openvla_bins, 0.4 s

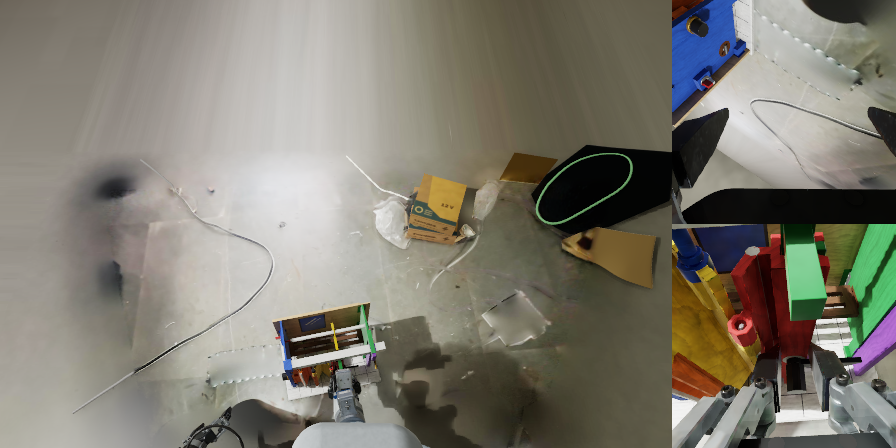R 12 427 1393, -11 -34 93, 99 -16 5, 22. L -322 520 1268, 17 -23 96, -79 55 28, 101. Camera 1564, -2 -50 -87

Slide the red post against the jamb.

119 130 127 127 127 126 0 128 128 128 128 128 128 255
